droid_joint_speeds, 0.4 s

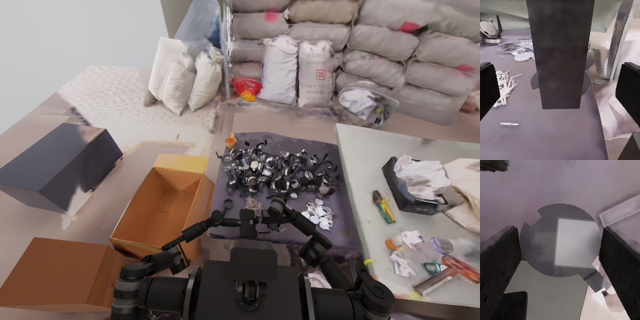R joints 153 -103 34 65 46 -110 -123, 404 -145 93, 0 0 -100, 8 -100 0, 52. L joints -113 -96 144 -64 -97 34 87, 403 -110 99, 8 -98 -17, -100 -8 -1, 78. Camera -85 26 1214, 66 4 -75, 6 -100 1

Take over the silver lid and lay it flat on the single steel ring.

[0.00, 0.00, 0.00, 0.00, 0.00, 0.00, 0.00, 0.43, 0.00, -0.10, 0.00, 0.11, 0.01, -0.01, 0.05, 0.21]
